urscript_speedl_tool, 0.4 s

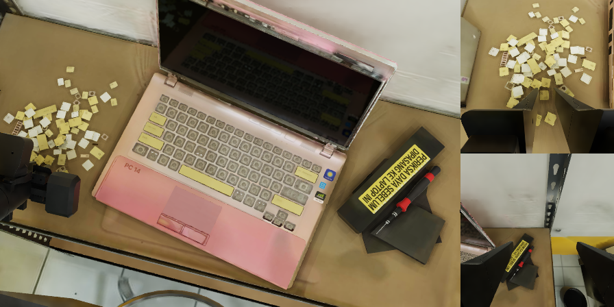R 354 614 145, 18 67 72, 97 1 -25, 85. L -306 852 225, 14 82 55, 97 -1 -23, 20. Camera 877, 0 96 28, 100 0 0

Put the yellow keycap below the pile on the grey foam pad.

speedl(in_tool([0.000, 0.000, 0.000, 0.00, 0.00, 0.00]), a=5) # right
rq_move(3) # right
speedl(in_tool([-0.007, 0.000, 0.012, 0.00, 0.00, 0.00]), a=5) # left
rq_move(197) # left
